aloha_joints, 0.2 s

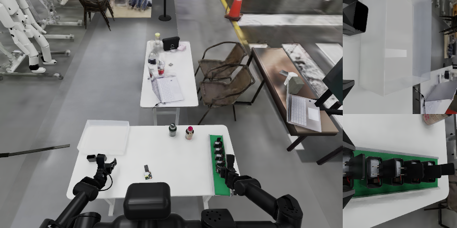R joints -50 -91 89 -113 -98 9 -25, 406 -449 118, 62 -5 -78, -9 -100 -1, 56. L joints 7 48 -19 -105 54 18 25, 495 324 88, 86 -1 -51, -1 -100 0, 70. Camera -62 -56 1307, 62 -4 -78, -3 -100 3
[0.118, 0.834, -0.328, -1.830, 0.936, 0.311, 0.432, 0.65, -0.880, -1.595, 1.547, -1.977, -1.714, 0.158, -0.433, 0.52]

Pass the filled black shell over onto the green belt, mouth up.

[0.112, 0.824, -0.321, -1.814, 0.947, 0.317, 0.452, 0.66, -0.869, -1.582, 1.559, -1.956, -1.706, 0.143, -0.425, 0.14]
